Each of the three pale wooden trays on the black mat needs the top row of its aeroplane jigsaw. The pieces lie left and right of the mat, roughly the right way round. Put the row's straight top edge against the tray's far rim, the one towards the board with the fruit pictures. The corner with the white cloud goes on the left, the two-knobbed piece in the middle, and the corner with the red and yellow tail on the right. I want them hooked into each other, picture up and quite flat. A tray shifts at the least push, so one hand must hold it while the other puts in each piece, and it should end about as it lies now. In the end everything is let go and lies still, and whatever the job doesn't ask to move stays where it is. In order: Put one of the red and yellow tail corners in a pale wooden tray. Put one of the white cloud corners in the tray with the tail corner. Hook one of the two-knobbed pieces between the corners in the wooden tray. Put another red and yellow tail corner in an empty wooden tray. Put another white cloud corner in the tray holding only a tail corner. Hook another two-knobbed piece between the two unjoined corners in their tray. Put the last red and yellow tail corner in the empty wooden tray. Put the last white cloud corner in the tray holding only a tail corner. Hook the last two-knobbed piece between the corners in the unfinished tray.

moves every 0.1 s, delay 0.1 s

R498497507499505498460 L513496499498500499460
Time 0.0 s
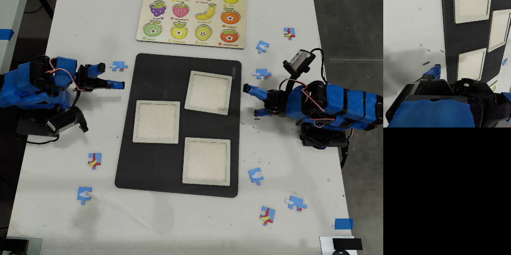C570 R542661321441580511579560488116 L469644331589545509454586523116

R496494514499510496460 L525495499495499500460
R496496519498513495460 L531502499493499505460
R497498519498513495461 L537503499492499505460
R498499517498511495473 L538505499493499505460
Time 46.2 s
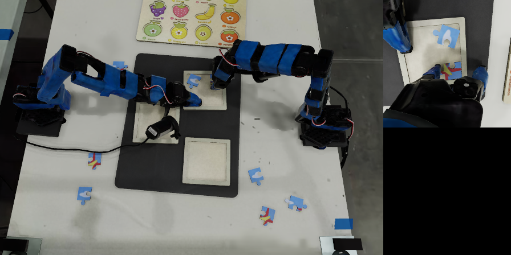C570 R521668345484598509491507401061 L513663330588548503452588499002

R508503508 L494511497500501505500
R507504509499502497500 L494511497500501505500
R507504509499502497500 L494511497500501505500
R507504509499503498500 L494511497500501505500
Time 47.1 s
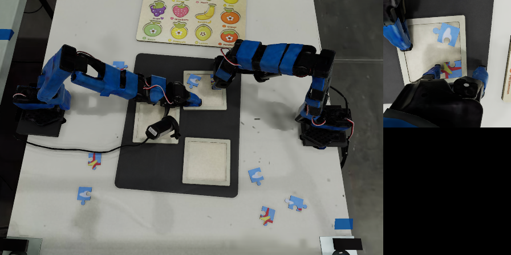C570 R522667344486599507492506401061 L513663330588548503452588499002

R500487502 L494511497500501505500
R499494503 L494511497500501505500
R501498502 L494511497500501505500
R501499502 L494511497500501505500
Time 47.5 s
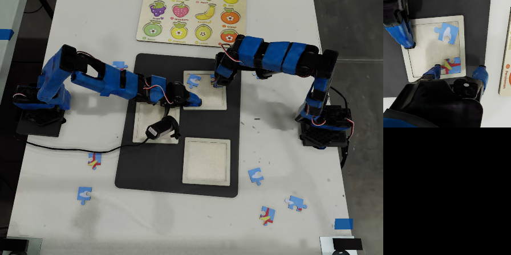C570 R522664344486599508491506401061 L513663330588548503452588499002

L494511497500501505500
L494511497500501505500
R501499502 L494512497500501505500
L494511497500501505500
L494511497500501505500
L494511497500501505500
L494511497500501505500
R501501494499498498460 L494511497500501505500
R501502488497497495460 L494511497500501505500
R500502483496496492460 L494511497500501505500
R498501481497495493475 L494511497500501505500
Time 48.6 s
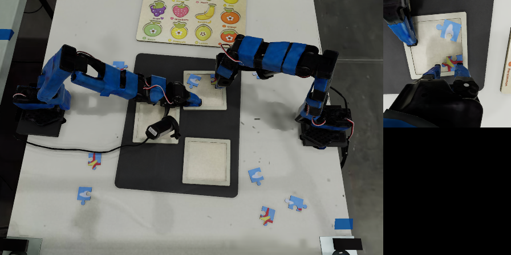C570 R523664342490599505492505400024 L513663330588548503452588499002

R499502485498495495488 L494511497500501505500
R499502488498496495500 L494511497500501505500
R499503488498497495500 L494511497500501505500
R499503489499497496500 L494511497500501505500
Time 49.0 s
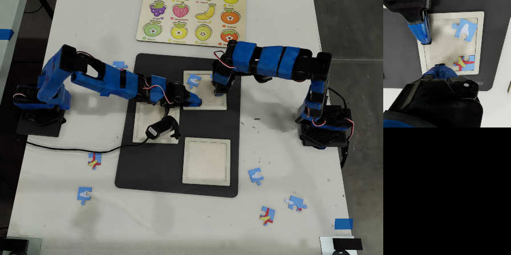C570 R522664337497600502497502400002 L513663330588548503452588499002

R500505493499498497500 L494511497500501505500
R500508496 L494511497500501505500
R500509497 L494511497500501505500
R499509497 L494511497500501505500
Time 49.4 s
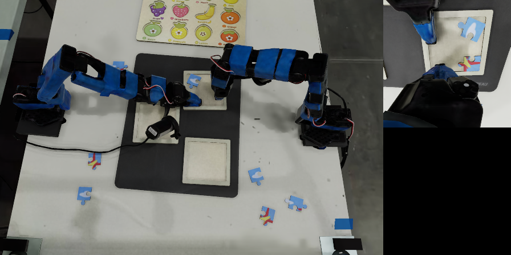C570 R522665336500600501498501400002 L513663330588548503452588499002

R500507497 L494511497500501505500
R500504497 L494511497500501505500
R500503497 L494511497500501505500
R500503496 L494511497500501505500
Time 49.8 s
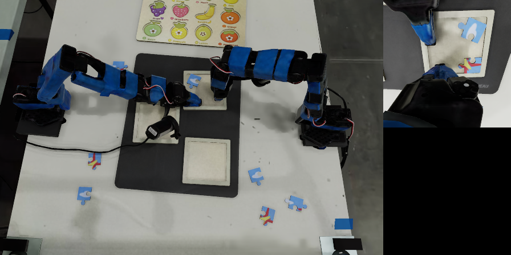C570 R523666336501600501498501400002 L513663330588548503452588499002

R499503497 L494511497500501505500
R499503497 L494511497500501505500
R500502498 L494511497500501505500
L494511497500501505500
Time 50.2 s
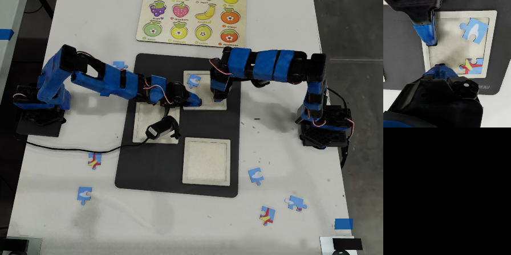C570 R522667335501600501499501400002 L513663330588548503452588499002

L494511497500501505500
L494511497500501505500
L494511497500501505500
L494511497500501505500
R500505499 L494511497500501505500
R500509499 L494511497500501505500
R500504497500499501500 L494511497500501505500
R499499495 L494511497500501505500
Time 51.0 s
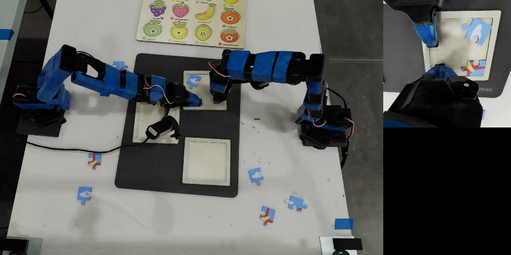C570 R522668335499600501499501400002 L513663330588548503452588499002

R500499492 L494511497500501505500
R500500492 L494511497500501505500
R500500494500500501500 L494511497500501505500
R500500494 L494511497500501505500
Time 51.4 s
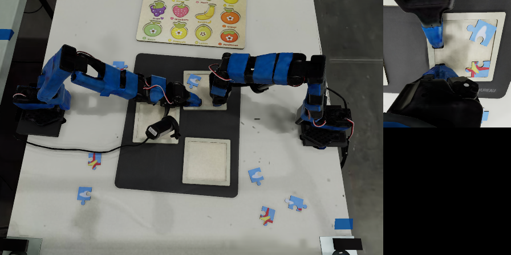C570 R522668333499600501498501400002 L513663330588548503452588499002

R499500491 L494511497500501505500
R499500491 L494511497500501505500
R500500493500497499500 L494511497500501505500
R500501494500497499500 L494511498500501505500
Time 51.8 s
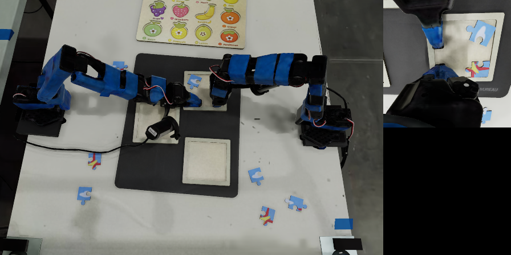C570 R522668332498600501496501400002 L513663330588548503452588499002

R500500495 L494511498500500505500
R500500495 L494511498500501505500
R500501495 L494511498500501505500
R500500495 L493511498500501505500
R500500497 L493512499500500505500
R500501498 L494511499500500505500
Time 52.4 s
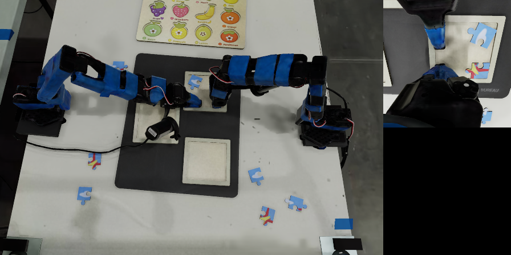C570 R521668331498600501498501400002 L513663330588548503452588499002

L494511499500500505500
L494511499500500505500
L494511499500500505500
L494511500500500505500
R501500498 L493511499500500505500
R501500496 L494511500500500505500
R500500495 L494511500500500505500
R500500495 L494511501500500505500
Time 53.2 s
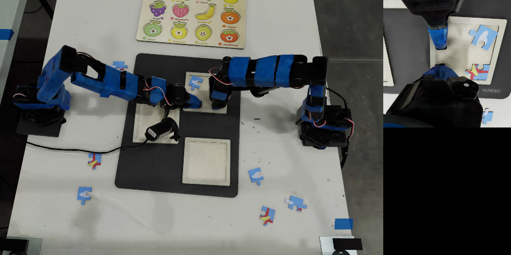C570 R521668330498600501498501400002 L513663329588548502452588499002

R500500496 L493511501500500505500
R501501500 L493511501500500505500
R502501507500504499500 L494511501500500505500
R502501507500504499500 L494511501500500505500
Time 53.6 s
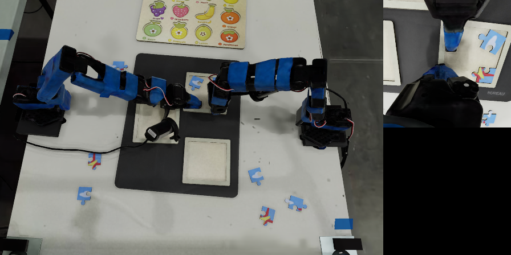C570 R520668327497600501503501400002 L513663329588548502452588499002

R502501507500503500500 L494511501500500505500
R501501507500504500500 L494511502500499505500
R502501506500504499500 L493511502500499505500
R502501505 L494510502500499505500
R500500504 L494511501500500505500
R502501504 L494510501500500505500
R501501503 L494511501500500505500
R501501503 L494511502500499505500
R501500502 L494510501500500505500
R500500502 L494511501500500505500
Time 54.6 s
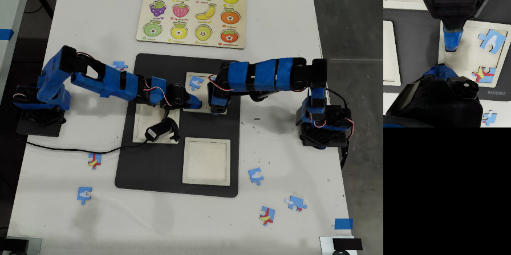C570 R520668327497600501502501400002 L513663329588548502452588499002

L493511501500500505500
L493511502500499505500
L494511501500500505500
R500497501 L494511502500499505500
R500493501 L493511501500500505500
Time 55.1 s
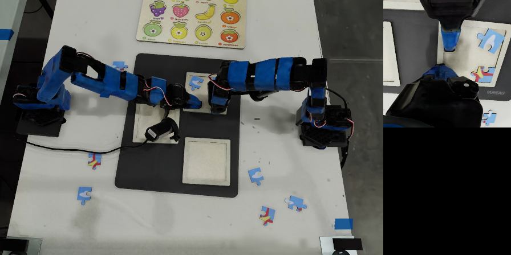C570 R520668328497600501501501400002 L513663329588548502452588499002

R500489500500499500540 L494511501500500505500
R498485498500498502540 L494511502500499505500
R491485507501500505540 L493511502500499505500
R484487515501501507528 L494511501500500505500
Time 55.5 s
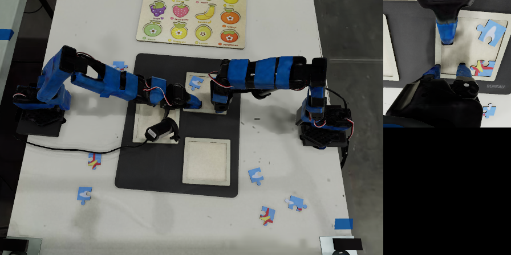C570 R522667329502600500499500400039 L513663329588548502452588499002

R479490521502502508517 L493512501500500505500
R478493521503501509507 L493511501500500505500
R483493516503501508500 L494511501500500505500
R486495513502499507500 L494511501500500505500
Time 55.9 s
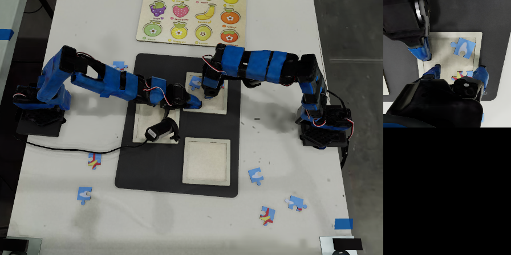C570 R516665337494600503491502400062 L513663329588548502452588499002

R486496512503499507500 L493511501500500505500
R488495511502500506500 L493511501500500505500
R492493504502498504500 L494511501500500505500
R495497500501497503500 L494511501500500505500
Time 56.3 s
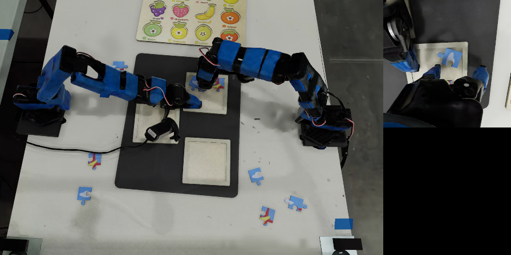C570 R513666343490599505488504401062 L513663329588548502452588499002

R495500498501497503500 L493511501500500505500
R495501498501497503500 L493511501500500505500
R495499498501497503500 L494511501500500505500
R496498498501497503500 L494511501500499505500
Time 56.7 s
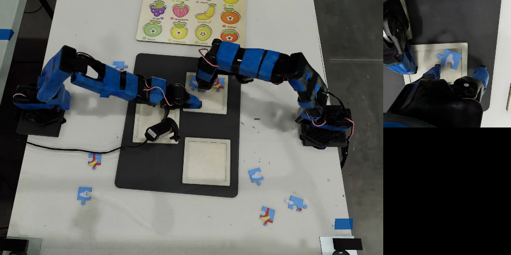C570 R513668343490599505488503401062 L513663329588548502452588499002

R495499499501497503500 L494511501500500505500
R496501498501497502500 L494511501500500505500
R496502498501497502500 L494511501500500505500
R497502498501497502500 L494511501500500505500
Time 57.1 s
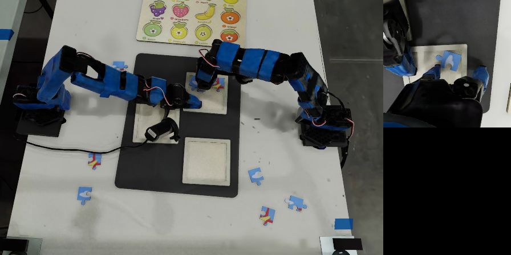C570 R512668343488599506488504401062 L513663329588548502452588499002

R499501497500497500500 L493511502500499505500
R499501497500497500500 L494511501500500505500
R500501497500497500500 L494511502500499505500
R500501497500497500500 L494511502500499505500
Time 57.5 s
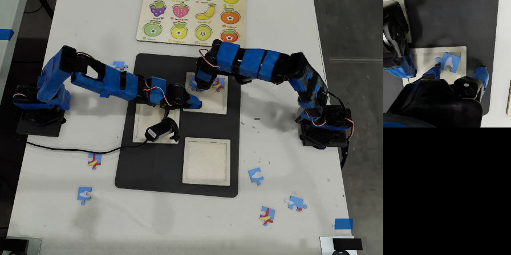C570 R511668343486599506488505401062 L513663329588548502452588499002

R500501497500497499500 L493511501500500505500
R500501497 L494511501500500505500
R500501498 L494511501500500505500
L494511501500500505500
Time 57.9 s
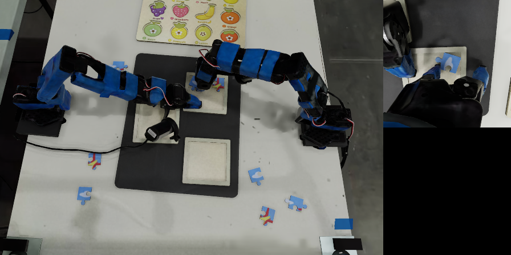C570 R511668343486599506489505401062 L513663329588548502452588499002

R500501498 L494511502500499505500
L494511502500499505500
L494510501500500505500
L493511501500500505500
L493511501500500505500
R498493498500499501500 L494511501500500505500
R496487495501497502500 L493511501500500505500
R496490496501499502500 L494511501500500505500
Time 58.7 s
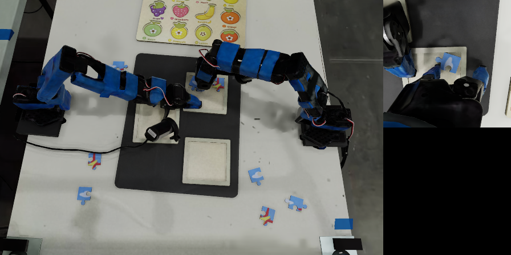C570 R511668343487599506490505401062 L513663329588548502452588499002

R495493496 L494511501500500505500
R495497496501500503500 L493511501500500505500
R496502496500500501500 L494511501500500505500
R498500501 L494511501500500505500
R499498506 L494511501500500505500
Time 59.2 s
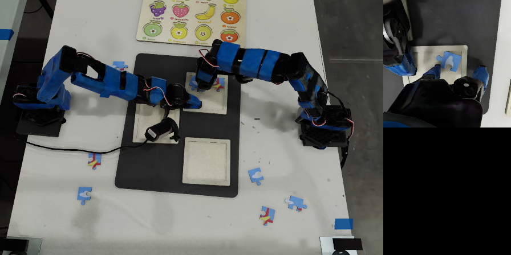C570 R511668343487599506490505401062 L513663329588548502452588499002

R499498507 L494511502500499505500
R500498508 L494511501500500505500
R501497509501501502500 L494511501500500505500
R502495510501502503500 L494511502500499505500
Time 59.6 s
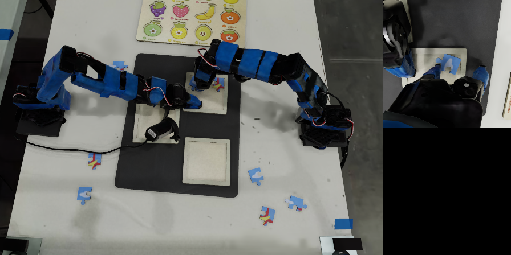C570 R511668344487599506493505400062 L513663329588548502452588499002

R505496510501503502500 L494511502500499505500
R507496510501503501500 L494511501500500505500
R505498509 L494511501500500505500
R505499509500503499500 L493511501500500505500
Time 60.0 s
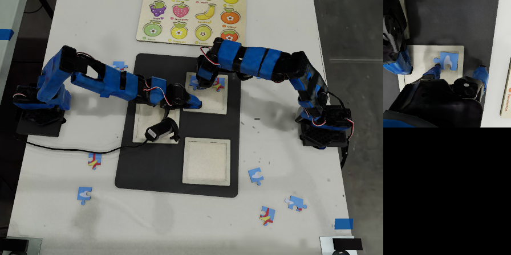C570 R512668345487599506494506400062 L513663329588548502452588499002

R504498508500503500500 L494511501500500505500
R502498508500503501500 L494511502500499505500
R499499505 L494511501500500505500
R495498503 L493511501500500505500
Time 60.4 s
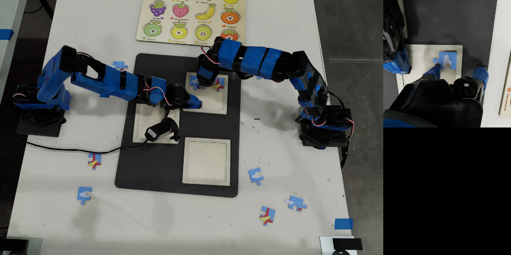C570 R512668345487599506494506400062 L513663329588548502452588499002

R493498503500502502500 L494511501500500505500
R493498504 L494511501500500505500
R494498503 L494511501500500505500
R496498503501502502500 L494511502500499505500
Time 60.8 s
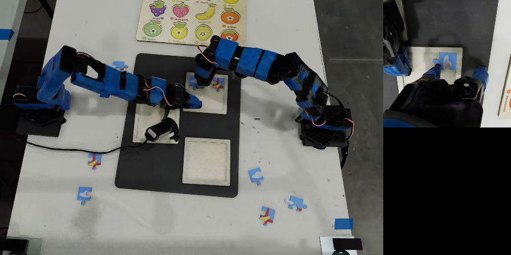C570 R511668345489599506494505400062 L513663329588548502452588499002

R497494499501502503500 L494511501500500505500
R497491494501502504500 L494511501500500505500
R503486497501502503500 L494511502500499505500
R507481501501502503500 L493511502500499505500
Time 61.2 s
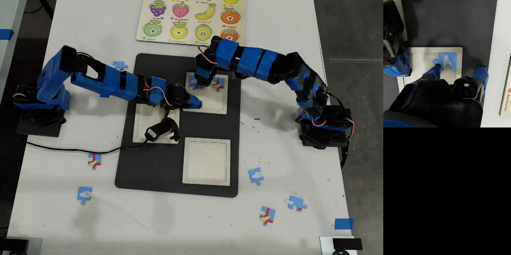C570 R512668345490599505493504400062 L513663329588548502452588499002

R505480503502502505500 L494511501500500505500
R502483503502501506500 L494510501500500505500
R501485504502501505500 L494511502500499505500
R501485505502501505500 L494511501500500505500
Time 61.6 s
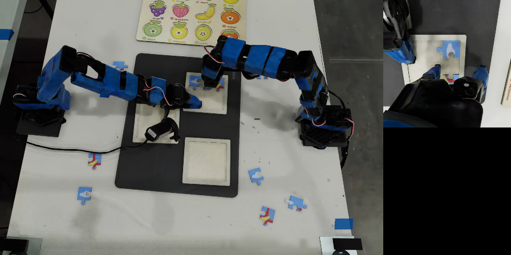C570 R516666343492600504493504400062 L513663329588548502452588499002

R501486506503502506500 L493511501500500505500
R501486506503502506500 L494511501500500505500
R500486506502502505500 L494511501500500505500
R498488506502502505500 L494511501500499505500
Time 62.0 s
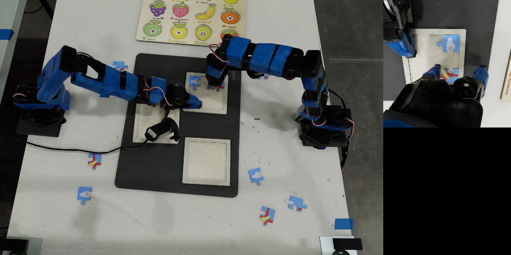C570 R518664343492600504493504400062 L513663329588548502452588499002

R497489506502502505500 L494511501500500505500
R496489506502501505500 L494511501500500505500
R496489506502501505500 L494511501500500505500
R496489506502502506500 L494511501500500505500
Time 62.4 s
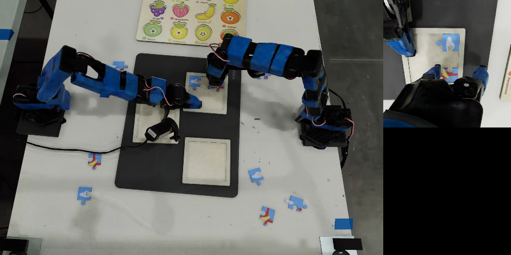C570 R518664343492600504493504400062 L513663329588548502452588499002

R496489505502502506500 L494511501500500505500
R497493503501501504500 L494511501500499505500
R498496502 L493511502500499505500
R499497502 L494511501500500505500
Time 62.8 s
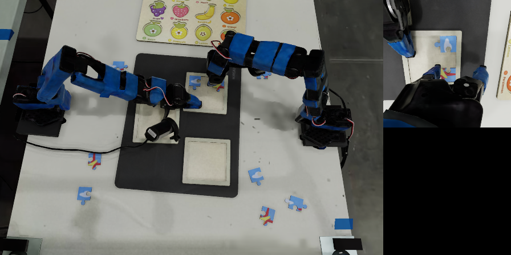C570 R518662344489599506492505400062 L513663329588548502452588499002

L494511501500500505500
L494511502500499505500
L494511501500500505500
L494511502500499505500
L493511501500499505500
L493511501500500505500
R498507504499500497500 L494511501500500505500
R496514509498500495500 L494511501500500505500
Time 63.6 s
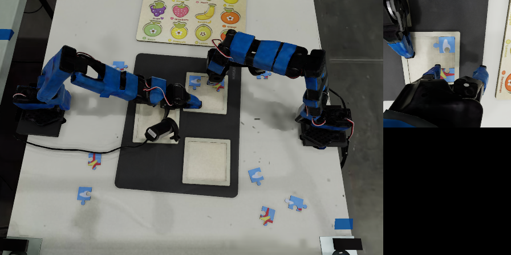C570 R517662345487599507491506401062 L513663329588548502452588499002

R498516508498500496500 L493511501500500505500
R499513505 L493511501500500505500
R501511501 L494511502500499505500
R502510500 L494511502500499505500
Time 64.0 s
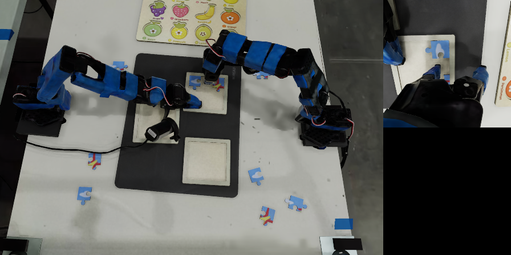C570 R516667348490599506490505401062 L513663329588548502452588499002

R506505499 L493511501500500505500
R507499499500499500500 L494511501500500505500
R509500499 L494511501500500505500
R508501499 L494511501500500505500
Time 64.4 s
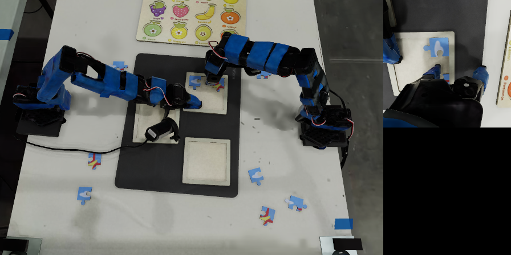C570 R518668348490599506490505401062 L513663329588548502452588499002

R505501499 L493511501500500505500
R502501499 L494511501500500505500
R495502498499499498500 L494510501500500505500
R489503496499499498500 L493511502500499505500
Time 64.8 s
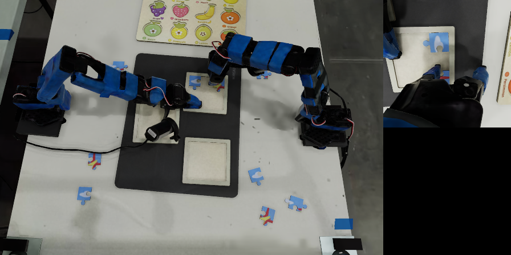C570 R519668348490599506490505401062 L513663329588548502452588499002

R488504495 L494511501500500505500
R489502495 L494511501500500505500
R491502494499498498500 L494511501500500505500
R492502493499497498500 L494511501500500505500
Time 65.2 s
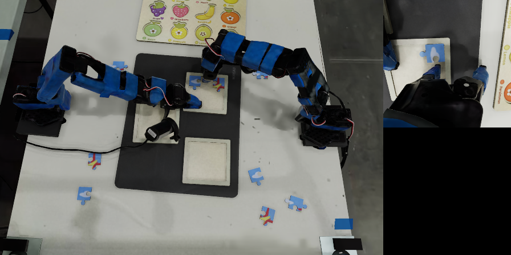C570 R515668350490599506489505401062 L513663329588548502452588499002

R495502492499498498500 L493511501500500505500
R498502492 L494511501500500505500
R503499494 L494511501500500505500
R506498495500498500500 L494511501500500505500
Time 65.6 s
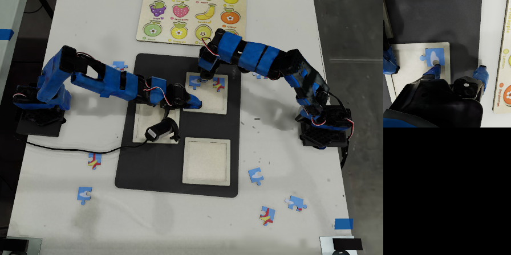C570 R514668350490599506489505401062 L513663329588548502452588499002

R504498496 L493511501500500505500
R503491497 L494511501500500505500
R503484496 L494511501500500505500
R502489496 L494511501500500505500
